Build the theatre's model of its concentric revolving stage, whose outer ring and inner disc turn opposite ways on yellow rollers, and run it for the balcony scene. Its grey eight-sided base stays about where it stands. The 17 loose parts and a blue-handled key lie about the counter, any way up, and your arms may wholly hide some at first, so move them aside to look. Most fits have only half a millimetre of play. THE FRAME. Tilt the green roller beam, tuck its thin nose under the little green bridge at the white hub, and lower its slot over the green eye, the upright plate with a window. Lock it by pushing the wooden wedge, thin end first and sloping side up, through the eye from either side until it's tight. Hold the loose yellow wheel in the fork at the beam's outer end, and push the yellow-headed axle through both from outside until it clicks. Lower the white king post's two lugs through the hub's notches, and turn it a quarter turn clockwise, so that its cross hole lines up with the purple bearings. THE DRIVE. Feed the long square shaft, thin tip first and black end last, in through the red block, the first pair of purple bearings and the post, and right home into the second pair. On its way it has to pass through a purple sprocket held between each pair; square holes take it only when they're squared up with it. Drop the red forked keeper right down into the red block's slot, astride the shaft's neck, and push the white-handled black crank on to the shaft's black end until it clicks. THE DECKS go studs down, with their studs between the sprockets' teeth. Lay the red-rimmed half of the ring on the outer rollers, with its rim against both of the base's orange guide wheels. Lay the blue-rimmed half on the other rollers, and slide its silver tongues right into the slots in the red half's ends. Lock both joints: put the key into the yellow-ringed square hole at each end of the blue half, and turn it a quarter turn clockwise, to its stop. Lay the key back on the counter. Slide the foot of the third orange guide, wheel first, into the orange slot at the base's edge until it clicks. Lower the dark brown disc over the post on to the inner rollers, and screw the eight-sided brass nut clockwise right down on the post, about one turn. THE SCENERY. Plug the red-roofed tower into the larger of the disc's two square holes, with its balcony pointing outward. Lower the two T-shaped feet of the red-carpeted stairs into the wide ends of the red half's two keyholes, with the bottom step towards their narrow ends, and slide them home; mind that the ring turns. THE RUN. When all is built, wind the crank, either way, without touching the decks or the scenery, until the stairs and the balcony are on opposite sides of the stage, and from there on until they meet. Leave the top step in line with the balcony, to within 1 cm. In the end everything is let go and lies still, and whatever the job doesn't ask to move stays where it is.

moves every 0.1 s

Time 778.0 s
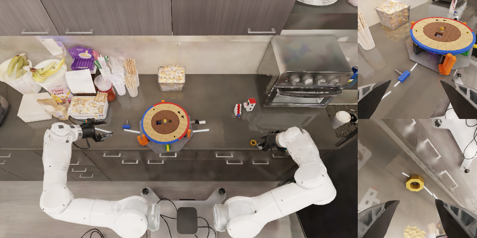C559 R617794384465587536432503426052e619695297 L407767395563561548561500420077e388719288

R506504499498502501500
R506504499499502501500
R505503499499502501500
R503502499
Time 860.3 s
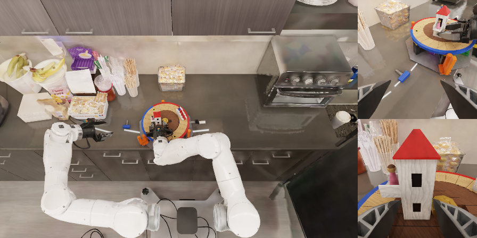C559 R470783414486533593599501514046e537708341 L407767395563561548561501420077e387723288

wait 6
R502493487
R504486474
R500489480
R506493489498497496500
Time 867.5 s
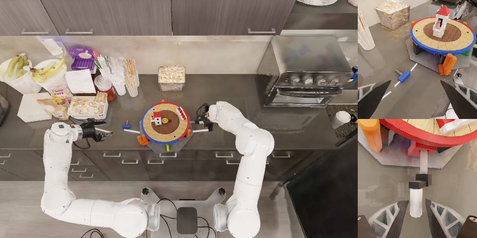C559 R537794417476592531489466593023e571688334 L407767395563561548561501420077e387723288

R500500500500500500495
R500500500500500500495
R500500500500500500495
R500500500500500500495
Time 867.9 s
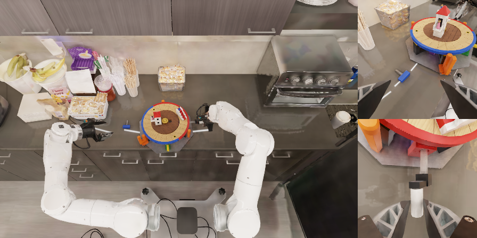C559 R537794417476592531489466593017e571688334 L407767395563561548561501420077e387723288

R500500500500500500495
R500500500500500500495
R500500500500500500495
R500500500500500500508
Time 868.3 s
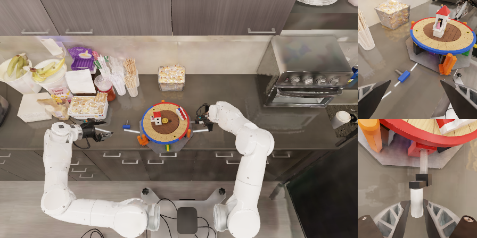C559 R537794417476592531489466593017e571688334 L407767395563561548561501420077e387723288

hold
hold
hold
R500505497
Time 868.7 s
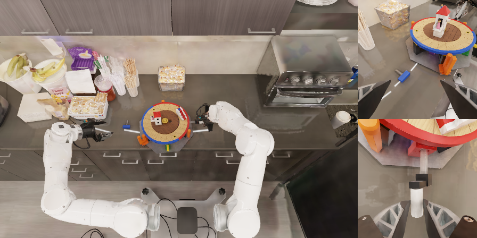C559 R537794417476592531489465593017e571689334 L407767395563561548561501420077e387723288

R501510493
R501515493
R500517495
R500517500
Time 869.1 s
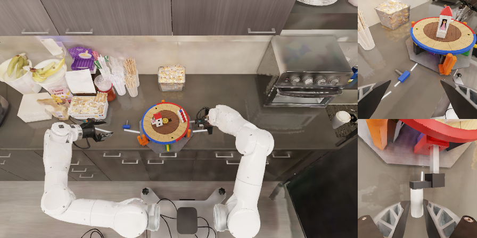C559 R537799415476592531489465593017e572690335 L407767395563561548561501420077e387723288

R500516503
R499515508
R499513510
R499509513
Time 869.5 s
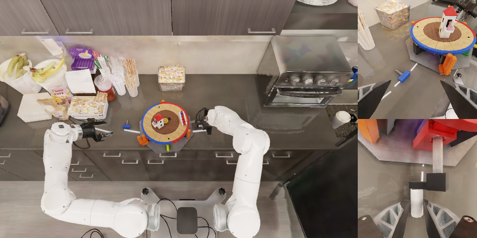C559 R536805418475592531489466593017e570695338 L407767395563561548561501420077e387723288

R499507515
R499503517
R499500517
R499496516
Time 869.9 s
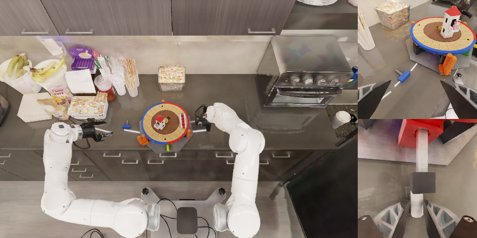C559 R535806424475592531489466593017e568700341 L407767395563561548561501420077e387723288

R499493515
R499489514
R499487512
R499485507
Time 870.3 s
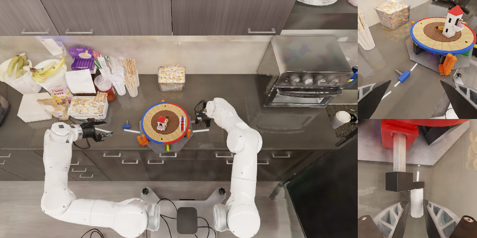C559 R535802429476592531489466593017e566702341 L407767395563561548561501420077e387723288

R500485504
R500483501
R500483498
R501485493
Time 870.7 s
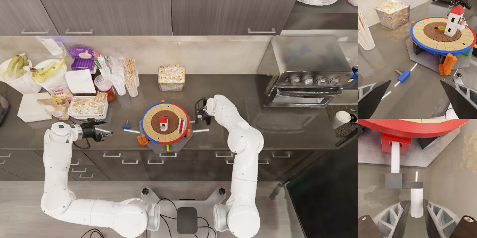C559 R535795429476592531489465593017e567698340 L407767395563561548561501420077e387723288

R501487490
R502490487
R502493485
R503498483
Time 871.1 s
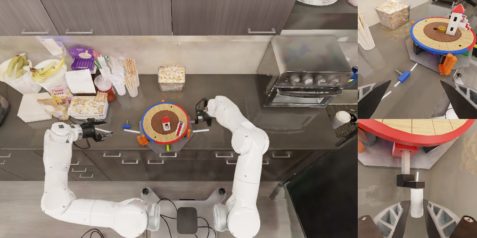C559 R535791424475592532489465593017e569692337 L407767395563561548561501420077e387723288

R503501483
R503505483
R503508485
R502507489
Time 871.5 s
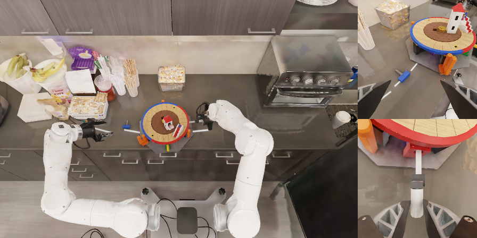C559 R536793418476592532489465593017e571689334 L407767395563561548561501420077e387723288

R501508492
R501507494
R501507495
R500506496
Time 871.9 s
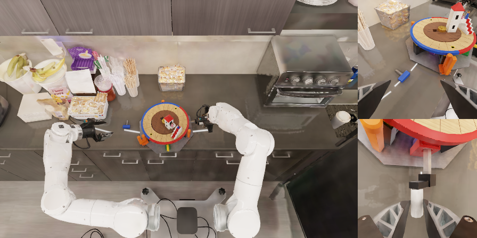C559 R537795416476592531489465593017e572689334 L407767395563561548561501420077e387723288

R500504497
R500505497e505503501
R500507497
R500507498
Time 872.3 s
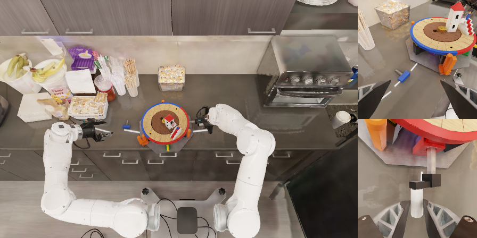C559 R537797415476592531489465593017e573689334 L407767395563561548561501420077e387723288

R500504499
hold
hold
hold
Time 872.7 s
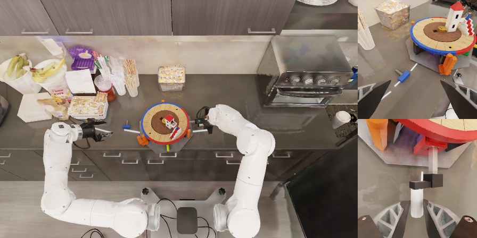C559 R537798415476592531489466593017e573690334 L407767395563561548561501420077e387723288

R500500500500500500527
R500500500500500500527
R501500500500500500516
hold
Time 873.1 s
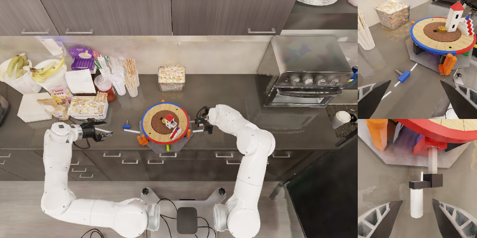C559 R537798415476592531489465593043e573689334 L407767395563561548561501420077e387723288

hold
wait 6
R503489496
R506479492
R507473493
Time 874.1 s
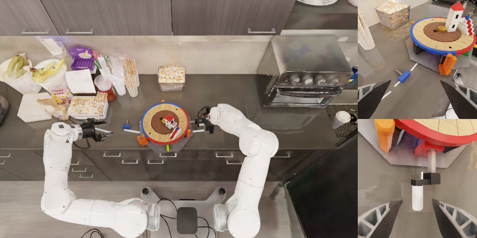C559 R538792413475592531489466593043e575686331 L407767395563561548561501420077e387723288

R508473492
R508473492
R508473492
R505484496
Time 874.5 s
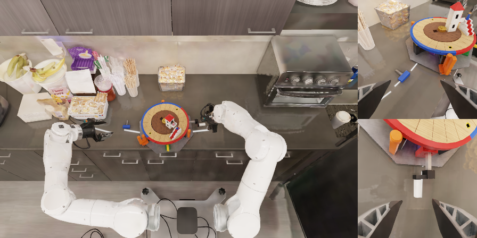C559 R541782410475592531489465593043e577680326 L407767395563561548561501420077e387723288

R502495499
hold
hold
hold
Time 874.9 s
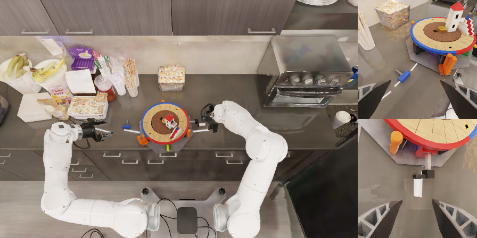C559 R541782409475592531489466593043e577679325 L407767395563561548561501420077e387723288

hold
hold
hold
hold
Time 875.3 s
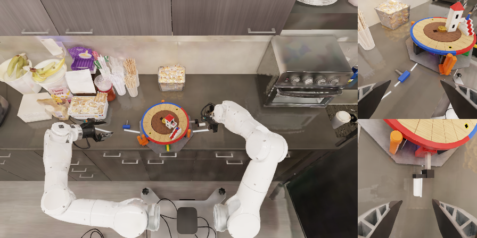C559 R541782409476592531489465593043e577679325 L407767395563561548561501420077e387723288

hold
hold
hold
hold
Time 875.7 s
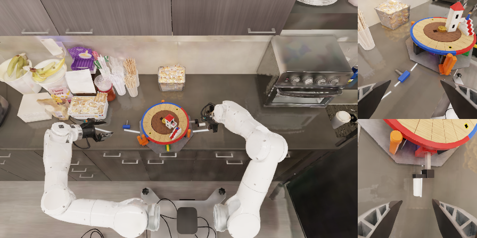C559 R541782409476592531489465593043e577679325 L407767395563561548561501420077e387723288

hold
hold
hold
hold
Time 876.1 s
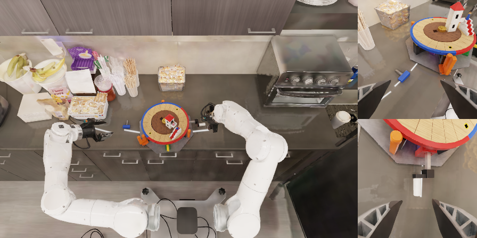C559 R541782409476592531489465593043e577679325 L407767395563561548561501420077e387723288

done
